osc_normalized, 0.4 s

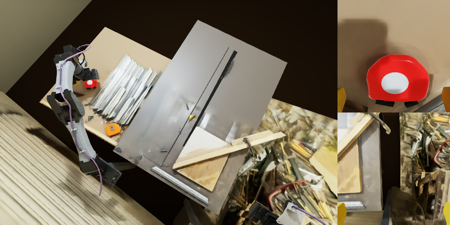R 273 -350 301, 44 0 -90, 3 -100 1, 93. L 343 678 10, 2 2 -100, 74 -67 0, 92. Camera 225 40 1017, 21 14 -97, 55 -83 0

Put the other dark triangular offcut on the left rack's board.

[0.000, 0.000, 0.000, 0.000, 0.000, 0.000, -1.00, -0.029, -0.172, 0.257, 0.055, -0.047, -0.086, -1.00]
